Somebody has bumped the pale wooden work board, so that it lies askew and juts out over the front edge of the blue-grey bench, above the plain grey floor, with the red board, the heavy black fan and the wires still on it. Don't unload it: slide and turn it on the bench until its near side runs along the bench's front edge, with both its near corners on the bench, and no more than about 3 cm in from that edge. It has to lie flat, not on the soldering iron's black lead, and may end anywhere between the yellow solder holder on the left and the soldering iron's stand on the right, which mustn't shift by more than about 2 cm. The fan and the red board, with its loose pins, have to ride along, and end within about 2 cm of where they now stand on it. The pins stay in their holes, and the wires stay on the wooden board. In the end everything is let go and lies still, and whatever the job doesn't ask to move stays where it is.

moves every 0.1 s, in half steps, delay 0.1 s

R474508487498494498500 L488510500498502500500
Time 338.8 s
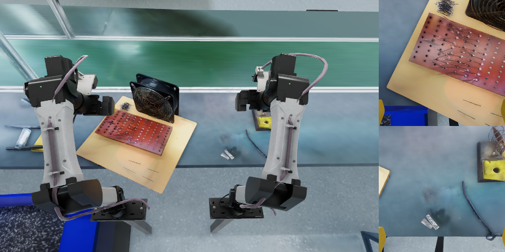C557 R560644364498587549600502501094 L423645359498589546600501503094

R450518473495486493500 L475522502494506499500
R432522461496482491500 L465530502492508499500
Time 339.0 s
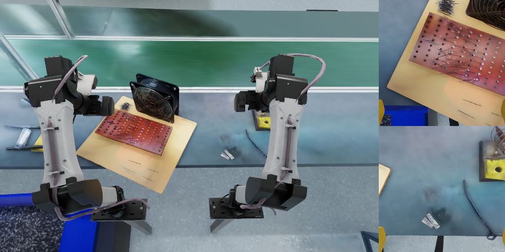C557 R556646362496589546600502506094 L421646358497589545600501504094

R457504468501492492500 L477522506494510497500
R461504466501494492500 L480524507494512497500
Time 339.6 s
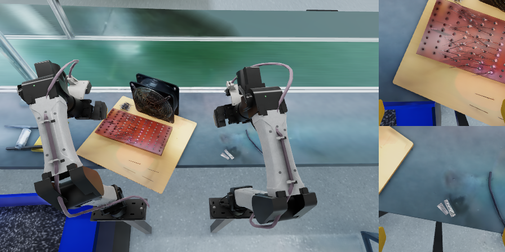C557 R540651354494591541597496523094 L413653358500592538600500500094

R459518468499496492500 L480526509498512498500
R444524461498490491500 L472534507496512497500
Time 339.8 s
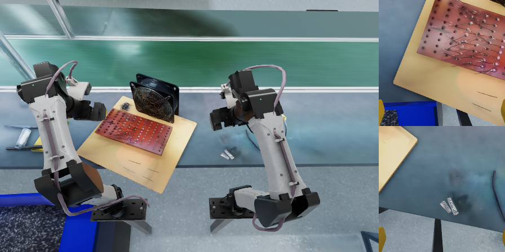C557 R536653351494592540596494527094 L412655358501593537600500498094

R466514473501498494500 L480526507497510495500
R468514474501498492500 L480526507497512495500
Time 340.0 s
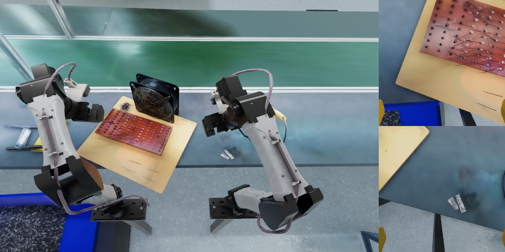C557 R531656349494592538594493532094 L410658359502594535600499496094

R461520470501496492500 L479528506497512495500
R446526464500490490500 L474536507495512495500
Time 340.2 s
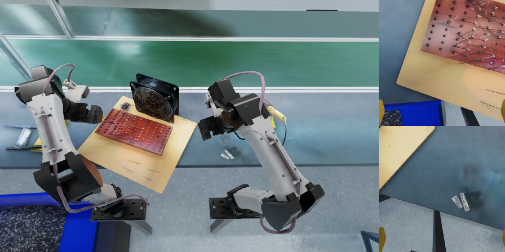C557 R527658346495593537593491536094 L408660359503594533600498494094

R468516476501498494500 L482526507499510496500
R467518480501500494500 L482526507499512496500
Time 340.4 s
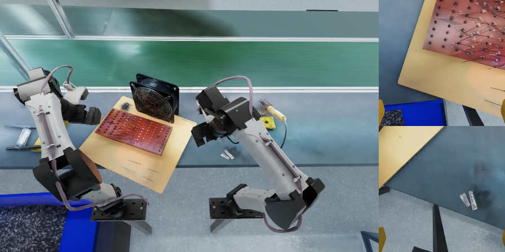C557 R522660343495593536591490541094 L406663359505595531600498492094

R458526476499496492500 L480528507499512496500
R443536469498490489500 L474538507495512495500
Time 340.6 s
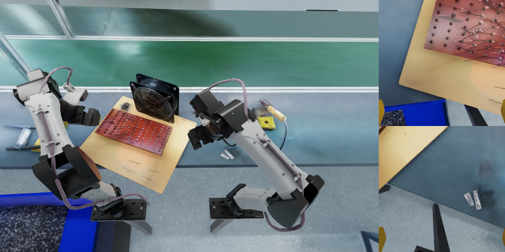C557 R519661340495594535589488544094 L404664359505595530600497490094

R462526483499496492500 L483530505497510495500
R462524485501498494500 L483530505497510495500
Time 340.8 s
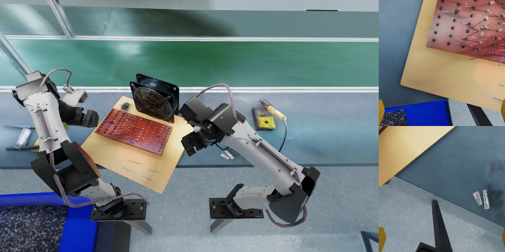C557 R514665337497595532586486549094 L402668359507596527599496488094

R455528481501494494500 L480530507499510496500
R440538473499490492500 L474538507497510495500
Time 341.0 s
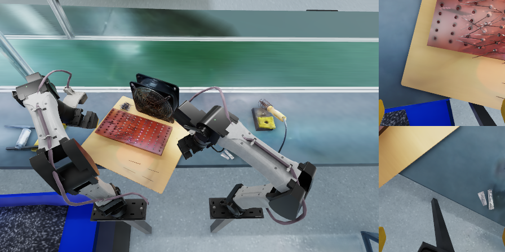C557 R510667335497595532585486551094 L401669359507596526599496487094

R461528483499496494500 L483530505497508495500
R461528483501496494500 L483530503497510495500
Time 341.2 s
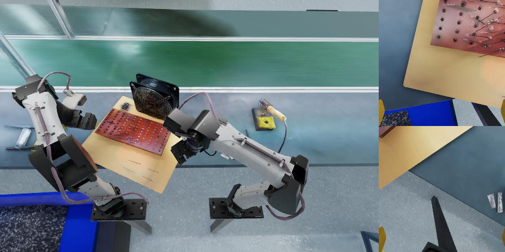C557 R506670332498596529582484556094 L399673359509597523599495485094

R455530481501492494500 L481532505497510495500
R440542473499486492500 L475542504495510495500
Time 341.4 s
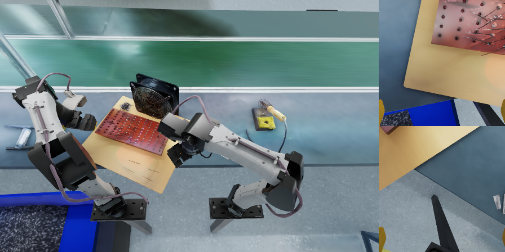C557 R502672331498596529580484558094 L398674359509597522598494483094

R461532483499492492500 L483534503497508495500
R462532483499492494500 L483534503496508497500
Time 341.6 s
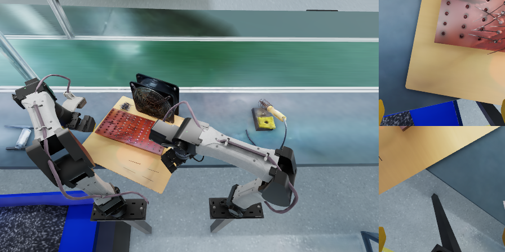C557 R497676328500596527576482563094 L396678359511597519598492482094

R455534479499492494500 L479534502496510497500
R442546473498486491500 L475544502494510497500
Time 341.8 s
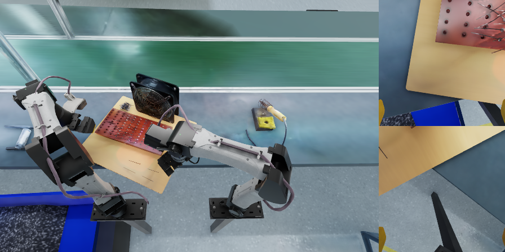C557 R494678326500596527574482565094 L395680360512598519598492480094

R459534480499492494500 L480536500494508497500
R459534482499492496500 L482536499494508497500
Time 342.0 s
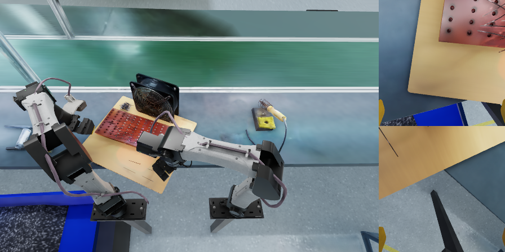C557 R490683324503597525570480569094 L394683360513598516597490478094

R453538479499488496500 L478538500494508499500
R442550471495484493500 L474546499492508499500
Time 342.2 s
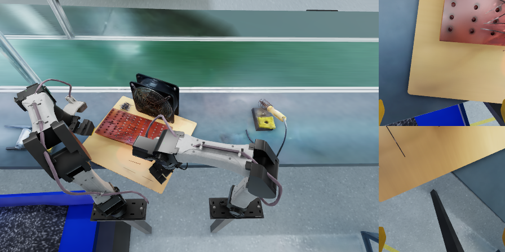C557 R486685323502597525568480571094 L393685360514598515597490476094

R459536478497488495500 L480536496494506499500
R459536480496488497500 L481538494494508499500
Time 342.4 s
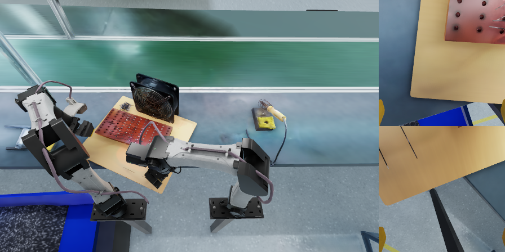C557 R483691320505597524564478574094 L391689360515598512596488475094

R451540481496484497500 L480540496494508499500
R444558473493480493500 L478550498490510498500
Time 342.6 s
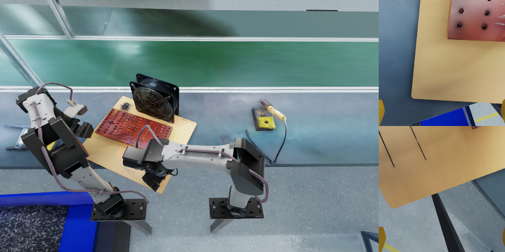C557 R480694319505597524562478576094 L390691360515598512596488474094

R459540480495484495500 L483540495492506499500
R462540485494484499500 L483538495494508499500
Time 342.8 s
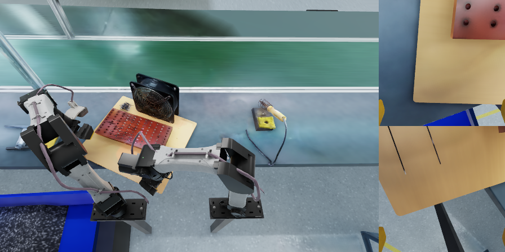C557 R478700317509597521557477579094 L389695360517598508595486472094

R461546491496482501500 L483540495494508501500
R464568487493478495500 L483550495490508498500
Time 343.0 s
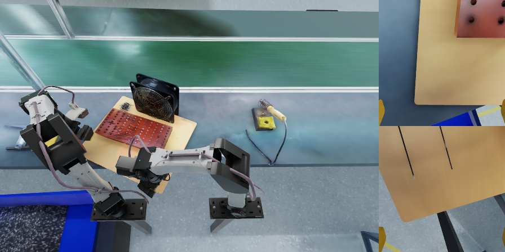C557 R474703317506598521555479581094 L388697361516598507595487470094

R483574491490472488500 L487566494486510497500
R499570496488470486500 L487572494486512497500
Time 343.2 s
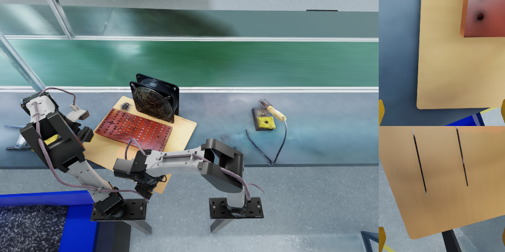C557 R472709316507598520550479584094 L388701360517598504594485469094

R504546499492476488500 L491554492490510498500
R504532499495484493500 L497546485488512498500
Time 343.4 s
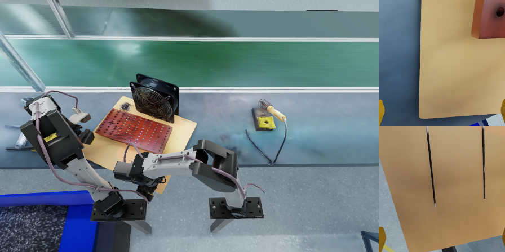C557 R472713315509598518543480588094 L387707360518598500593483468094

R502524502496490497500 L499538482488514498500
R503524505496496497500 L499542482486516497500
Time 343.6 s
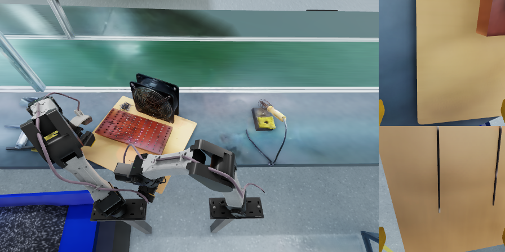C557 R472715315509598518540480589094 L387709359519598497592481466094

R505522505 L501536484488514498500
R505518505 L501528484492510499500
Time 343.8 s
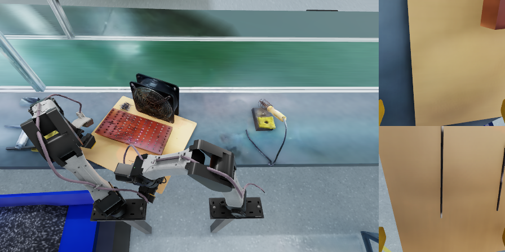C557 R472716316509598518540480590094 L387712357520598493591479464094

R504514503 L499522484496506499500
R502514502 L499520484
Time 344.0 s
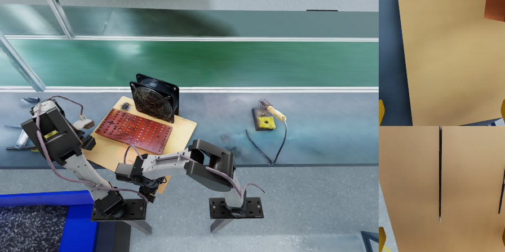C557 R472717316509598518539480590094 L387713356520598491590479463094

R504516503 L499518484
R504516503 L497516483
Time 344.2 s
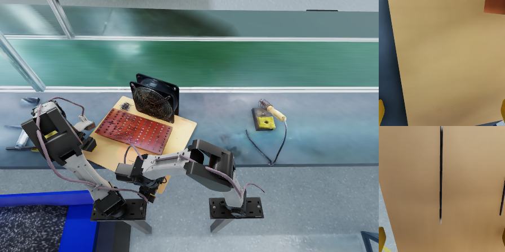C557 R472717316509598518539480590094 L388714356520598491590478462094

R504514503 L497518481
R506516503 L497518481
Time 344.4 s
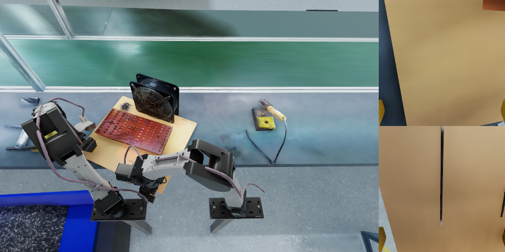C557 R472717316509598518539480590094 L388714355519598492590479461094

R506514503 L497516481
R506514503 L497516481
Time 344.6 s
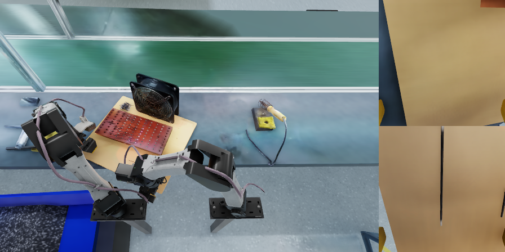C557 R472717316509598518539480590094 L388714355519598492590480460094

R506514503 L497516481
R506514503 L497516483
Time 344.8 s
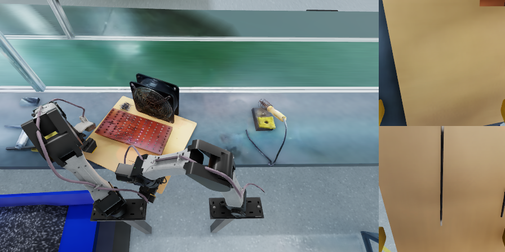C557 R472717316509598518539480590094 L388714355518598492589480460094

R506514503 L497516483
R506514503 L497516483
R506514503 L497516483
R506514503 L497516483
R506514503 L497516483
R506514503 L497516483
R506514503 L497516483
R506514503 L497516483
R506514503 L497516483
R506502503 L497502483
R506490503 L497490483
R506496513514500492500 L503494482
R506500523529500487500 L508496479
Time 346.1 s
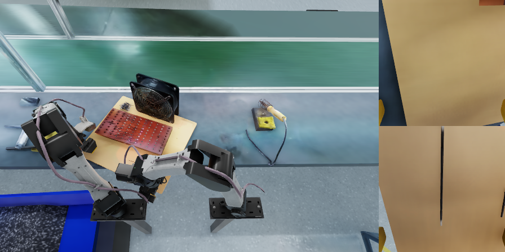C557 R473717316510598518539480590094 L388714355519598492589479460094

R502500523527500489500 L507498485
R496496520521500494500 L505498487
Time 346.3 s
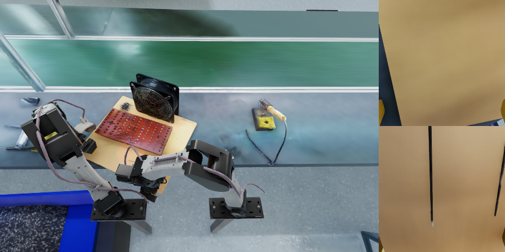C557 R474718317514596524537472589094 L389714353520598491589479460094

R492492513512502500500 L502498490
R490492510508502501500 L499498492
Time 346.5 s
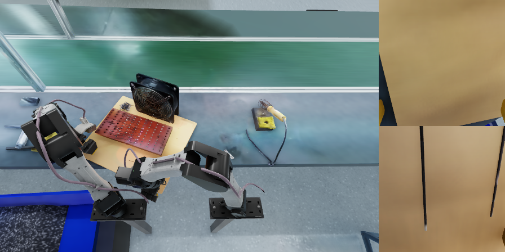C557 R475718318515595527537470588094 L389714353520598491589478460094

R496490520510502500500 L514498488500498498500
R504488531513502498500 L529498485499498496500
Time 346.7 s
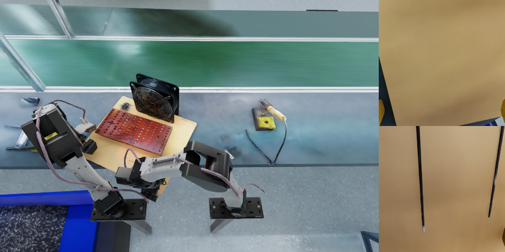C557 R475718319516595527536469588094 L389714353519598491589479460094

R510480545519502495500 L541500485500500488500
R515474552523502494500 L548500493501500482500
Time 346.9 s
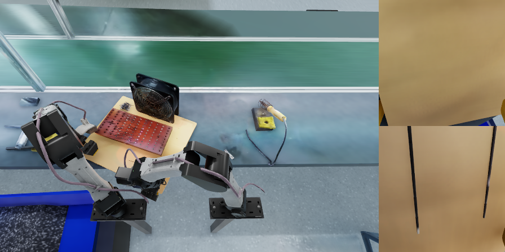C557 R475718319516594529536467587094 L391714351520598491589478461094

R517462562530502493500 L554502496500500478500
R521450573536502492500 L564502496499500471500
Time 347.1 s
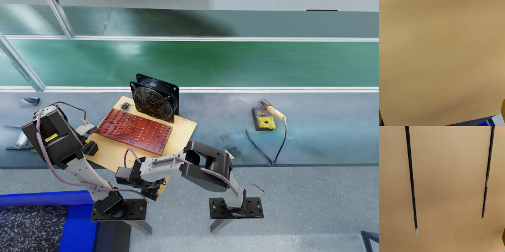C557 R475718319516594529536467587094 L391714351520598491589479461094

R531448577536500492500 L570502495501496474500
R538446580536498492500 L574500493501494474500
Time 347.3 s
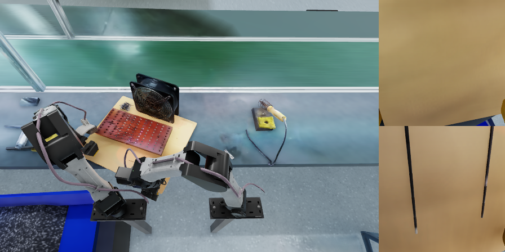C557 R476718320518594530535466587094 L391714351520598491589478461094

R553444587538494495500 L583500493500490476500
R570442596540492493500 L595498491501486474500
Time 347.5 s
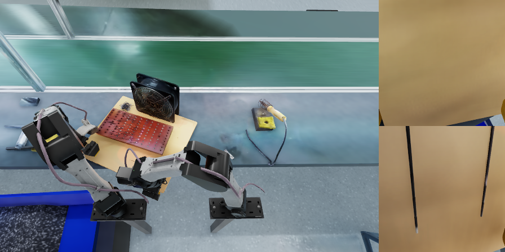C557 R478718321518594530533465588094 L393714351520598492590479462094

R581440602542490492500 L601498490501482474500
R578438604542488493500 L601498492502480476500
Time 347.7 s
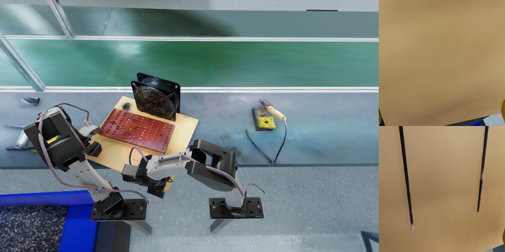C557 R484717324519593533530463588094 L397714349521597492591478465094

R577438602542488493500 L596498495502480476500
R575438601542488493500 L594496497502480478500
